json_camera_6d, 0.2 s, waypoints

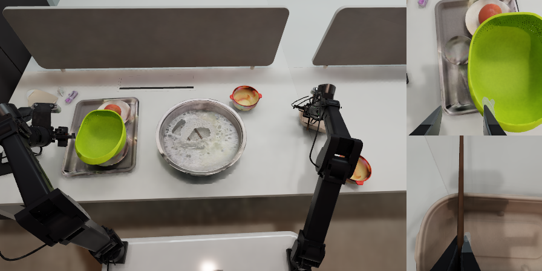R 477 -97 1094, 18 1 98, 94 30 -17, 5. L -471 0 805, 0 -4 100, 100 4 0, 43. Camera 915, 2 -53 -84
{"right": {"position": [0.477, -0.097, 1.094], "rotation": [0.299, -0.953, -0.046, 0.938, 0.302, -0.170], "gripper": 0.005}, "left": {"position": [-0.471, 0.000, 0.805], "rotation": [0.037, -0.999, -0.040, 0.999, 0.037, -0.001], "gripper": 0.043}}

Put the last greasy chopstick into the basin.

{"right": {"position": [0.461, -0.118, 1.049], "rotation": [0.274, -0.961, -0.048, 0.948, 0.278, -0.154], "gripper": 0.000}, "left": {"position": [-0.471, 0.000, 0.805], "rotation": [0.037, -0.999, -0.039, 0.999, 0.037, -0.002], "gripper": 0.044}}
